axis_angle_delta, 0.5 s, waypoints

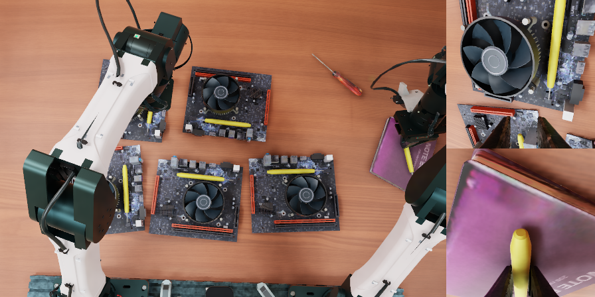R 359 -427 31, -34 -5 -94, 16 -99 0, 10. L 407 182 117, 3 34 -94, -5 -94 -34, 18. Camera 148 1 863, 21 0 -98, 4 -100 1

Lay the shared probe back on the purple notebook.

right position: -0.1 0.2 2.2; rotation: -0.32 -0.94 0.08 1.9; gripper: 2.4
left position: 0.0 0.0 0.0; rotation: 0.81 0.58 -0.01 0.2; gripper: 7.0
